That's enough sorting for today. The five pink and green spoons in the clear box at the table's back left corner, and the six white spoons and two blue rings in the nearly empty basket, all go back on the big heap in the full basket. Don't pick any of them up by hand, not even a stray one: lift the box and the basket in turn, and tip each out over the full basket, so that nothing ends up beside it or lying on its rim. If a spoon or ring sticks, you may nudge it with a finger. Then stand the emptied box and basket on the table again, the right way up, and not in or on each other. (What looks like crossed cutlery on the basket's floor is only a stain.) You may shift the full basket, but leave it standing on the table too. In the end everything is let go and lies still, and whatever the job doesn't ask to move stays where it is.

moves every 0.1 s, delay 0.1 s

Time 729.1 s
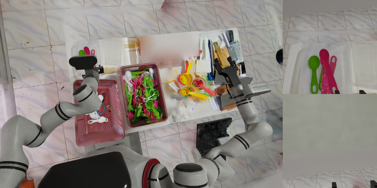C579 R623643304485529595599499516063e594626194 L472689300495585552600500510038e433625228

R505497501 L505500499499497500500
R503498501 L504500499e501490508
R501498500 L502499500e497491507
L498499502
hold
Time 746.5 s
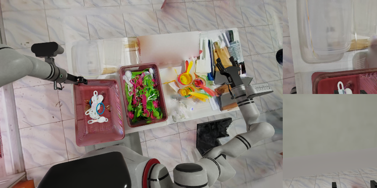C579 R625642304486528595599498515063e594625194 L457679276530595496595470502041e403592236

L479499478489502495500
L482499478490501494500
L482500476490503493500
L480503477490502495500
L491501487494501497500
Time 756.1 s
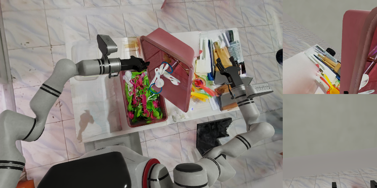C579 R625642304486528595599498515063e594625194 L535652297593530522536446424007e433619232

L484499485510499485494
L486500485508498487494
L489500488506499490494
L491500491503498492494
L493499490503498493494
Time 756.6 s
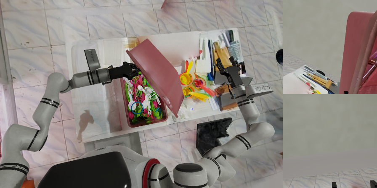C579 R625642304486528595599498515063e594625194 L527652291596506526525454415007e431631222

L495500491503499495494e494506492
L496499493502499496494e494503496
L494501496502498496494
L494501496502498496494
L497500494501499496494
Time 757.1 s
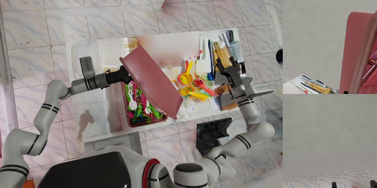C579 R625642304486528595599498515063e594625194 L525652287596497528524458412007e429635217

L497499495502500496494
L499499497
L502497499e496500500
L502497499e495500500
hold
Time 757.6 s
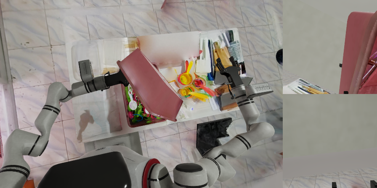C579 R625642304486528595599498515063e594625194 L524652285596492527522459411007e429635217

hold
hold
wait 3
L487499500495500504494
L473498501490501508494
L462501504490500512494
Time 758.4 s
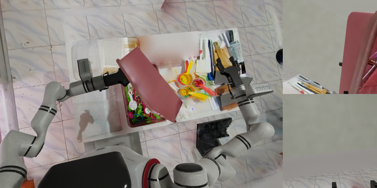C579 R625642304486528595599498515063e594625194 L521650285596497526522454414007e424635216

L461504503489500513494
L473502502494500509494
L472503502493499510494
L467502499487500512494
L476501503494500509494
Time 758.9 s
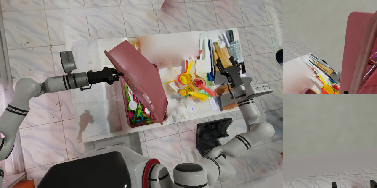C579 R625642304486528595599498515063e594625194 L505651285595521524531442425007e405628217

L479502501495500509494
L475504495488500511494
L469503498487499514494
L472504496488499514494
L474499495488499514494
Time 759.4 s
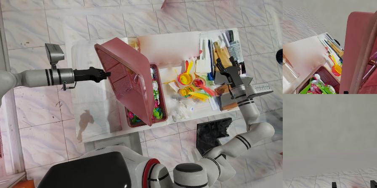C579 R625642304486528595599498515063e594625194 L492653284588543518545434439007e394613222

L474496497487499514494
L477497496488499513494
L480501492488498513494
L480506487487498513494
L480507487487498512494
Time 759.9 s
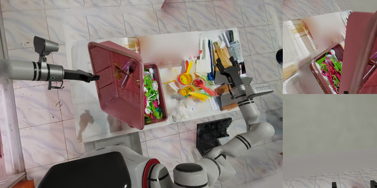C579 R625642304486528595599498515063e594625194 L480654279574567506562434459007e392596228

L479509486486498512494
L479510485487498512494
L478512483487497513494
L476514482486497513494
L476515482486498512494
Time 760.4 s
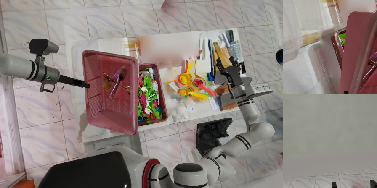C579 R625642304486528595599498515063e594625194 L468660270557581489579442479007e396588232

L478517481487498511494
L486512487492499507494
L486513488492498506494
L482518484490497508494
L482518483491499508494
